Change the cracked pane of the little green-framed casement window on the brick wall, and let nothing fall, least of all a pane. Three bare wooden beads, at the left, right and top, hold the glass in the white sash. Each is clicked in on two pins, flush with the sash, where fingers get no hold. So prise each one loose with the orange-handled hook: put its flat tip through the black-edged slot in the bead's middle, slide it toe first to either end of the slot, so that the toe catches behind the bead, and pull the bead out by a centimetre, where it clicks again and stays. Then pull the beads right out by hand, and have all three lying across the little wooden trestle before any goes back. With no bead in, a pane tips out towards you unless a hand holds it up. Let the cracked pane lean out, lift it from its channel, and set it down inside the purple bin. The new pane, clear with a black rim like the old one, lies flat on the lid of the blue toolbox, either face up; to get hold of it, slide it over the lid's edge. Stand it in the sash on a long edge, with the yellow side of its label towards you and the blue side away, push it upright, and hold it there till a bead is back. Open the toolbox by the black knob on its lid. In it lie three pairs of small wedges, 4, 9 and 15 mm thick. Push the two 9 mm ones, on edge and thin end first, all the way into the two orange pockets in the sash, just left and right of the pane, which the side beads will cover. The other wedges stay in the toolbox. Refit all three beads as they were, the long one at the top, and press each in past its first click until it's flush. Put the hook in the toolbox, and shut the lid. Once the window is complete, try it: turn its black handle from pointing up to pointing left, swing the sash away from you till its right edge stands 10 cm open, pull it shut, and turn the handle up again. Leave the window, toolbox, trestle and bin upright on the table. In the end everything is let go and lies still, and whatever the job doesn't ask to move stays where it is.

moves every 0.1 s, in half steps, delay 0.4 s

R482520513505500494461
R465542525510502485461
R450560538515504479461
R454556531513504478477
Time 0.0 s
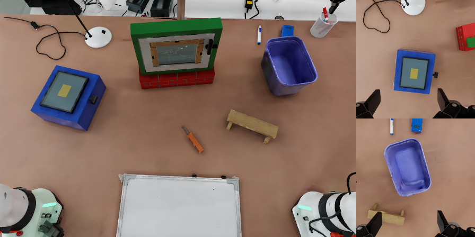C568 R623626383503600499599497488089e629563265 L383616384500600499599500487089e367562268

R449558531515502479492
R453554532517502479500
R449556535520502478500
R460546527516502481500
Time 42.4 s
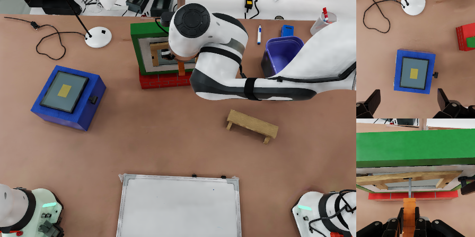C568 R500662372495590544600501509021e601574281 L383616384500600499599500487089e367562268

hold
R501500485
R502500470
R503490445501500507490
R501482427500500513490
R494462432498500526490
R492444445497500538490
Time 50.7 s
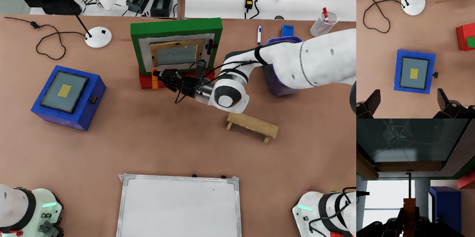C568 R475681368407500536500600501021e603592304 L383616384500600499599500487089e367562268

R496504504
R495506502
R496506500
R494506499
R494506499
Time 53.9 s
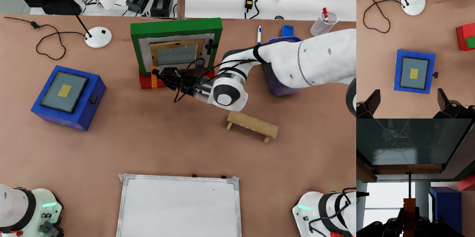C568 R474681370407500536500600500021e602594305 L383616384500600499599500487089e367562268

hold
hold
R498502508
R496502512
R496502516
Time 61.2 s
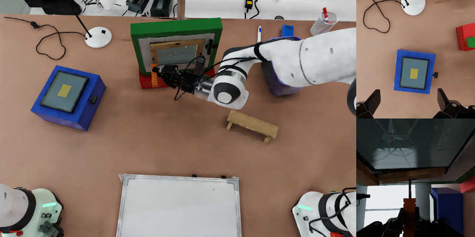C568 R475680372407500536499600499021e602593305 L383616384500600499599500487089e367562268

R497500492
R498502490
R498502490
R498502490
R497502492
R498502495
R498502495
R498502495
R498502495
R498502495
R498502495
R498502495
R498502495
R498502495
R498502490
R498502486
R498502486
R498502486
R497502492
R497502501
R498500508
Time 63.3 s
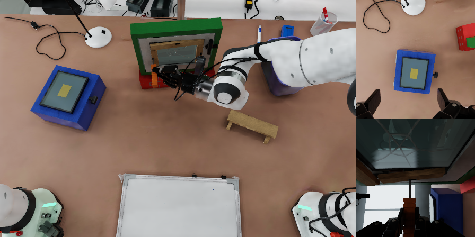C568 R475680371407500536499600500021e602593305 L383616384500600499599500487089e367562268

R499498511
R500498513
R500498513
R500498513
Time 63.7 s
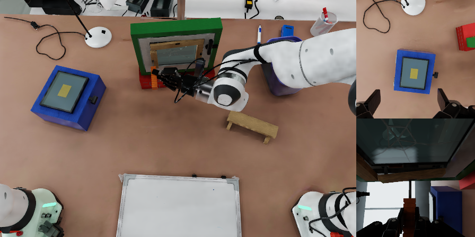C568 R474680369407500536500600500021e602593304 L383616384500600499599500487089e367562268

R500498513
R499498511
R497500510
R496500507
R497502505
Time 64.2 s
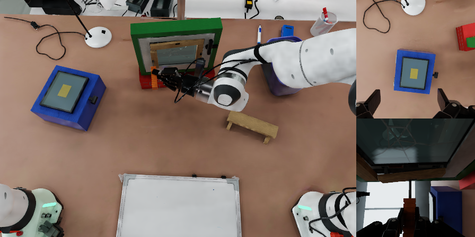C568 R475680370407500536500600500021e602593304 L383616384500600499599500487089e367562268

R496504503
R498508499
R497508496
R497508496
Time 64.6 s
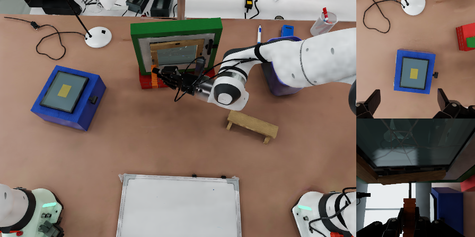C568 R474679371407499536499600500021e603593305 L383616384500600499599500487089e367562268

R497508496
R496508498
R496506498
R498504499
hold
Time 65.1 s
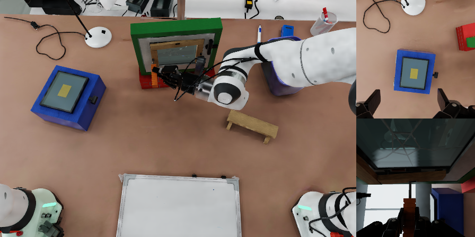C568 R475679371407499536499600500021e603593305 L383616384500600499599500487089e367562268

hold
hold
hold
R497500510
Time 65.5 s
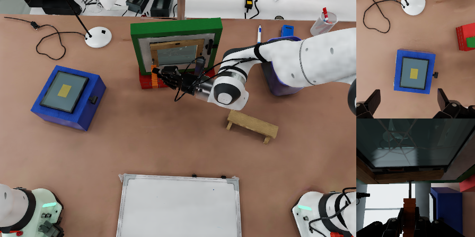C568 R475680371407500536500600500021e602593305 L383616384500600499599500487089e367562268

R496500518
R497500523
R497502519
R499502511
R499508502
R499514497
R500512496
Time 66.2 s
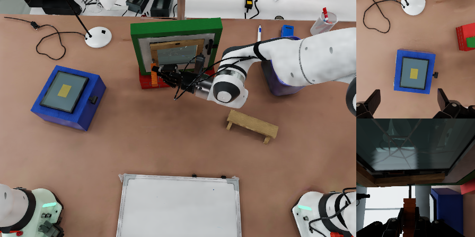C568 R474680373407500536499600500021e602594305 L383616384500600499599500487089e367562268

R500510491
R500504487
R501502485
R503502486
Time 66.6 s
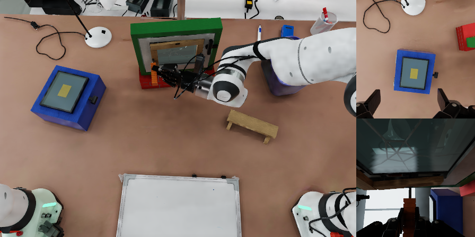C568 R474681373407500536500600499021e602595306 L383616384500600499599500487089e367562268

R502502487
R504502488
R504502488
R504502488
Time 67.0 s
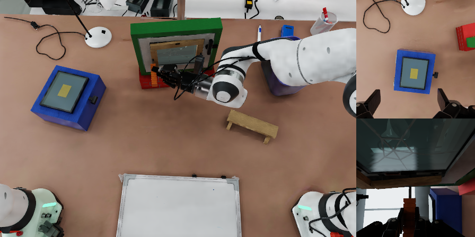C568 R474681373407500535500600499021e602595306 L383616384500600499599500487089e367562268

R504502488
R504502488
R504500493
R504492502
R504490509
R504490509
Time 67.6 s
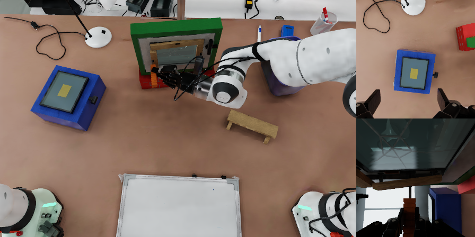C568 R474682371406501535500600499021e602595306 L383616384500600499599500487089e367562268

R505490507
R504492506
R504494504
R504496504
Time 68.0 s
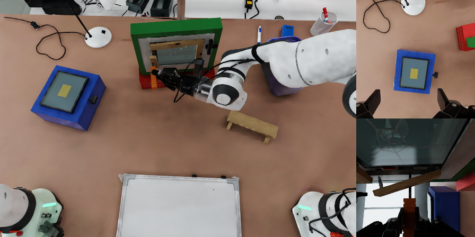C568 R474682371406500535500600500021e602595306 L383616384500600499599500487089e367562268

R504498502
hold
hold
hold
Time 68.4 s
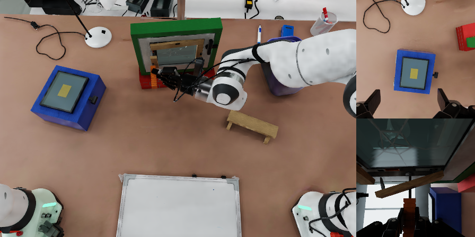C568 R474681371407499536499600500021e602595306 L383616384500600499599500487089e367562268

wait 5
L491492513509502513460
L481484529515502528460
L475476541522504540460
L477470547526504546460
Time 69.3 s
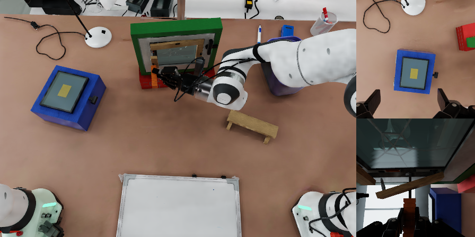C568 R474681371407500536500600500021e602594306 L383616384500600499599500487089e367562268

L484466550531506546460
L485466553531506546460
L492468552531510545469
L499472551532512543484
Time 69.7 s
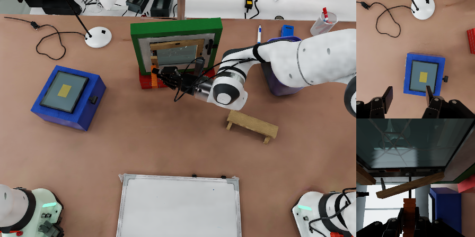C568 R474681371407500536500600500021e602594306 L379614389485599506598516486047e368562268

L513476551533518541493
L524476550534522539500
L536476545532526538500
L543476539531528536500
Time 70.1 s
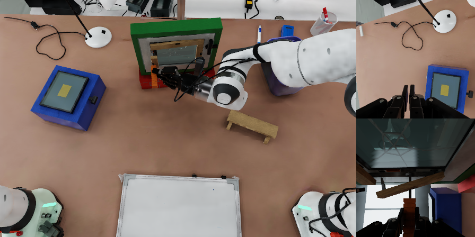C568 R474681371407500536499600500021e602594306 L378607397464591522591540485001e370562267

L553478533532530534500
L558480527531532531500
L571488515530536530500
L581494507529540528500
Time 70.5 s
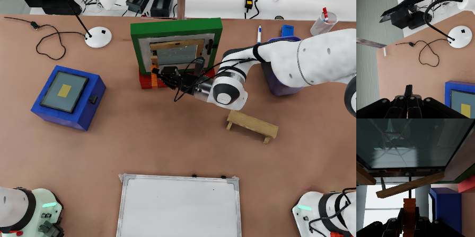C568 R474681371407499536499600500021e602594306 L382604405451578540579559483000e371562267

L589500497525542526500
L592506490524542523500
L568506485518532518500
L565510481517532515500
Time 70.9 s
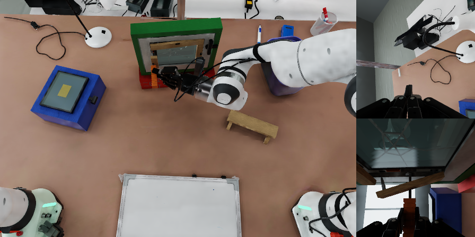C568 R474681371407500536499600500021e602594306 L393602412450563559566572479000e372562265

L571514479516534517500
L561512481515530514500
L568522471513530513500
L571526466513532513500
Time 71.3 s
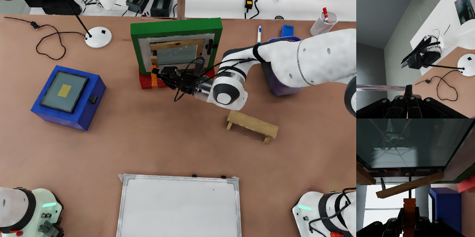C568 R474681371407500536500600500021e602594306 L406603413457553573554580474000e373562262

L569526465512532512500
L569534456510532512500
L569538452508532511500
L571542448508534511500
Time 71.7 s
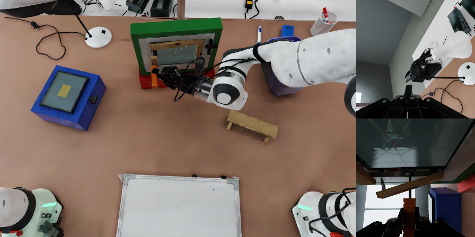C568 R474681371407500536500600500021e602594306 L417606412466545582545585471000e373561260

L549530455505524507500
L548532452505524507500
L551532452504526509500
L561540445506532510500
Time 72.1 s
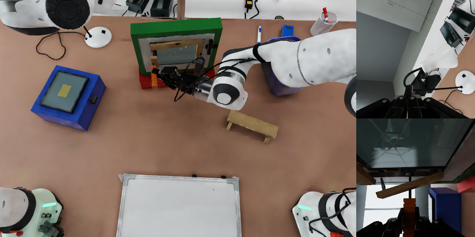C568 R474681371407500536500600500021e602594306 L429612408478541588535588468000e373561258

L546534452505524507500
L545538446504526506500
L546540443503526508500
L552546436503530508500
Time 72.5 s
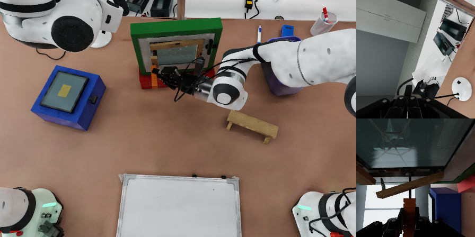C568 R474681371407500536500600500021e602594306 L438618404488540591527590465000e374561257

L539538444502524505500
L537542440501524507500
L537544436501526507500
L542552429500530509500
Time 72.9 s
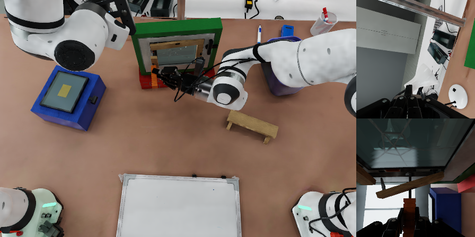C568 R474681371407500536500600500021e602594306 L446624399499539592518591462000e374561257

L530542439499524506500
L528544436499522506500
L527546433498524508500
L533556425498526508500
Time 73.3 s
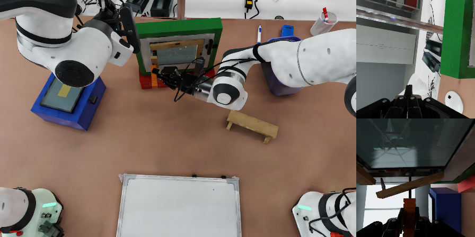C568 R474681371407500536500600500021e602594306 L453632392509540591510591459000e374561257

L523544436499522506500
L524548434497522505500
L526552430496524507500
L530560426496526509500
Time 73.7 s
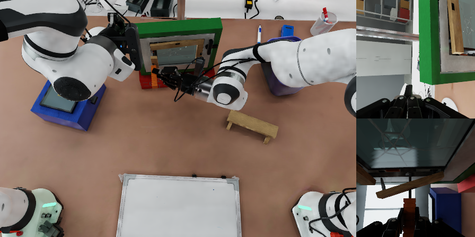C568 R474681371407500536500600500021e602594306 L458640385518542589501590457000e374561256

L522550437496520507500
L526554435495522506500
L528558434495524506500
L533566429492526507500
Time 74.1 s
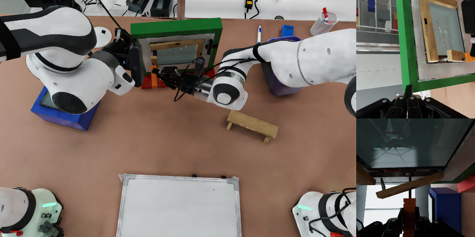C568 R474681371407500536500600500021e602594306 L462647377526544586492590456000e375561256

L529558441493520505500
L532560462493518505500
L533558483494514504500
L533558496494512504500
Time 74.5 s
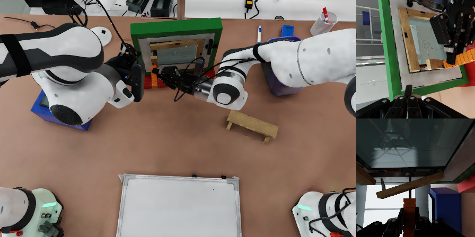C568 R474681371407500536500600500021e602594306 L466654369533546582484589456000e375561256

L530550502495510502500
L531540509497508501500
L530530512498506499500
L529522514
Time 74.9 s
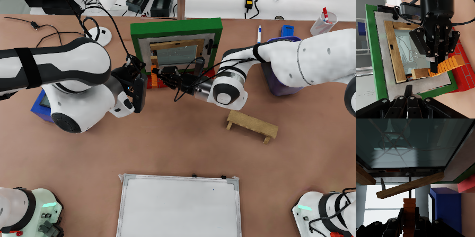C568 R474681371407500536500600500021e602594306 L469661365537549579478587456000e376562259

L527518513
L525518512
L523518512
L521520512
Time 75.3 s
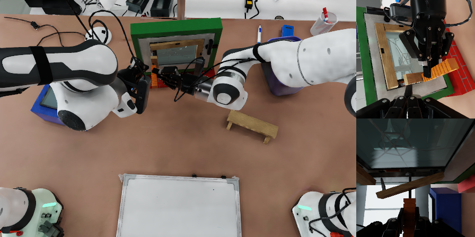C568 R474681371407500536500600500021e602594306 L471665367538551577476586455000e378563264

L519516507
L516514504
L513510500
L512508499
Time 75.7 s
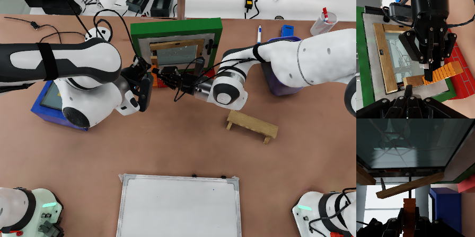C568 R474681371407500536500600500021e602594306 L473666369538550577477586455000e378563268

L510506498
L510506498
L510508498
L508506497
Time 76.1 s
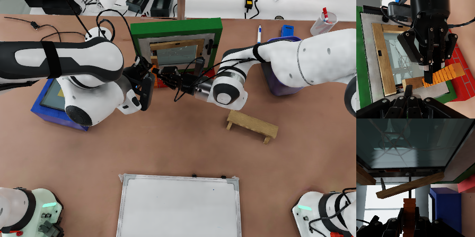C568 R474681371407500536500600500021e602594306 L473667370538551577477586455000e379564269

L505504498
hold
hold
hold
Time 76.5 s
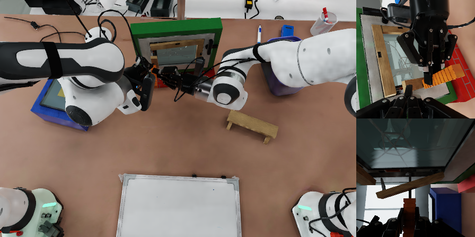C568 R474681371407500536500600500021e602594306 L474668370539551577476586455000e379564270

hold
L506508510
L513516520503500499500
L519524529
L523534534503498499500
L521530535
L516522530
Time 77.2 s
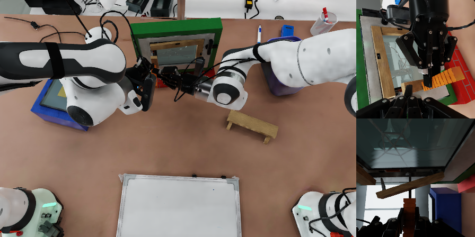C568 R474681371407500536500600500021e602594306 L475668371540550577477587456000e380565272

L509512527
L502502523
L496496521
L492494521
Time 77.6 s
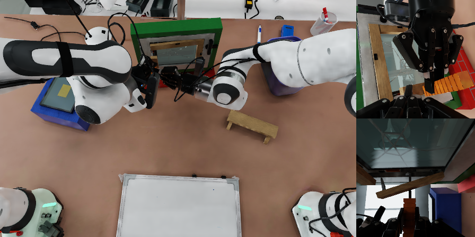C568 R474681371407500536500600500021e602594306 L478672375539548578478588457000e381566277

L490494520
L490496520
L491498518
L491502518
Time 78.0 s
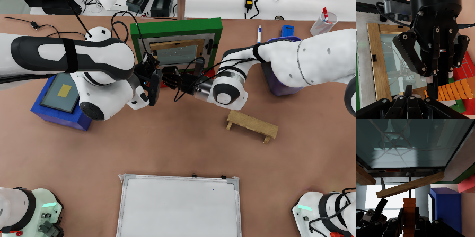C568 R474681371407500536500600500021e602594306 L479672378540548578479588457000e382568280

L491502518497504505500
L490502520497504505500
L490504515496504504500
L492506512496502504500
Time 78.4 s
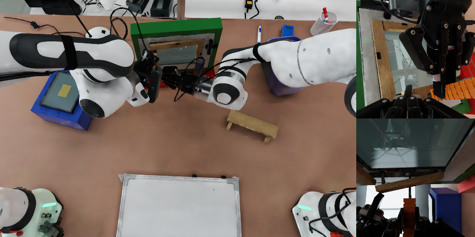C568 R474681371407500536500600500021e602594306 L479670380539547579480588458000e382568280

L492506507496502504500
L491506504497502505500
L492506503497502505500
L492504503497502505500
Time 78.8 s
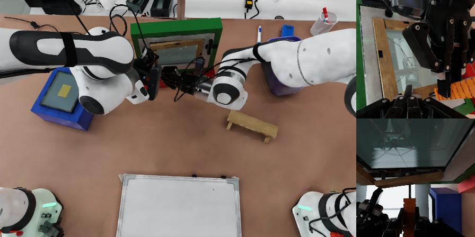C568 R474681371407500536500600500021e602594306 L478670382540547579479588458000e382568281

L492504503
L494502504
L496502503
L496500503
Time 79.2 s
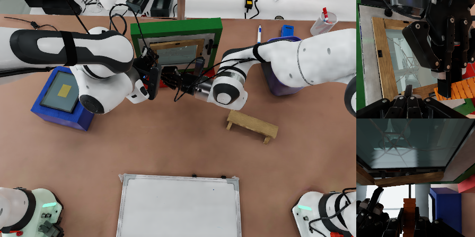C568 R474681371407500536500600500021e602594306 L478670382540547579478588458000e382568281

L496500503
hold
hold
hold
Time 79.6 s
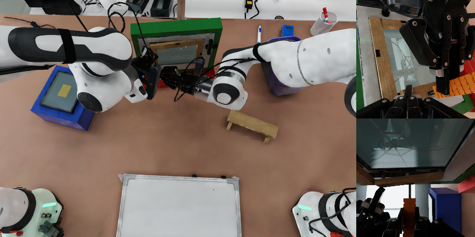C568 R474681371407500536500600500021e602594306 L478671382540548578476587458000e382568282

hold
hold
hold
hold
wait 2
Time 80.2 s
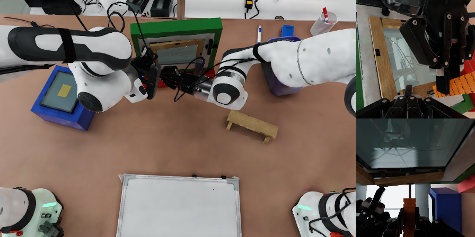C568 R474681371407500536500600500021e602594306 L477671382540549578477587457000e382568282

L500500504
L500500509
L501500512
L502498514
L502500510
L504500504
L508502497
L507500495
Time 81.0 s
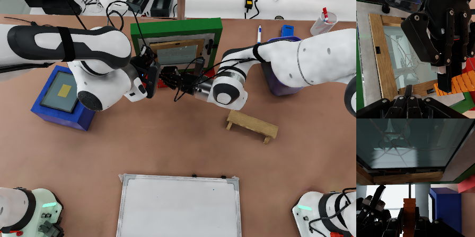C568 R474681371407500536500600500021e602594306 L477670384539549578477587457000e381568282

L507500495
L507500495
L507500495
L507500495
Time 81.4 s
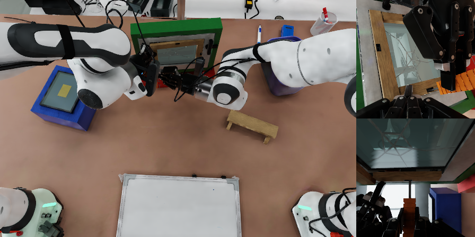C568 R474681371407500536500600500021e602594306 L477670385539548578477587457000e381569283

L506500496
L506500496
L506502496
L504502496
L504502497
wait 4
